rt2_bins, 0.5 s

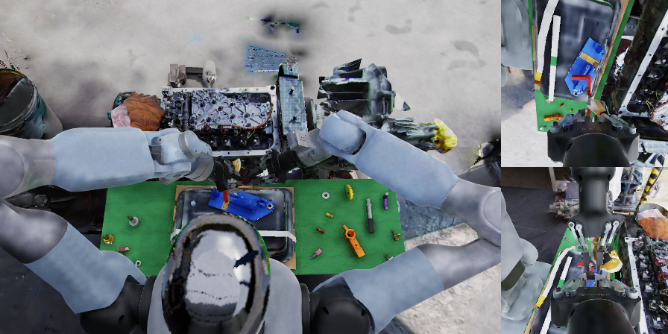R 330 -24 765, -17 69 -71, 97 24 1, 17. L 332 -4 749, 14 -48 -87, 97 26 1, 16. Camera -28 -38 1726, 38 1 -92, 6 -100 1

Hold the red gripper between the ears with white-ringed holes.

0 128 128 128 128 128 128 255 128 128 128 128 128 128 255
